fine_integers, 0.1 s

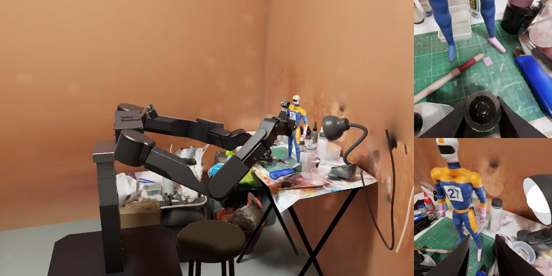R 779 -169 218, 78 58 -23, 60 -80 1, 31. L 722 -74 37, 77 -8 -64, -11 -99 -1, 34. Base. Camera 85 -1721 771, 19 92 -34, 98 -21 0
77948,-16913,21797,-20884,-6995,-16564,3054,72189,-7355,3725,28026,-1592,13170,3395,0,0,0

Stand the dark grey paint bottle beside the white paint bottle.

77948,-16904,21804,-20885,-6999,-16565,3190,72189,-7355,3725,28018,-1592,13166,5270,0,0,-4
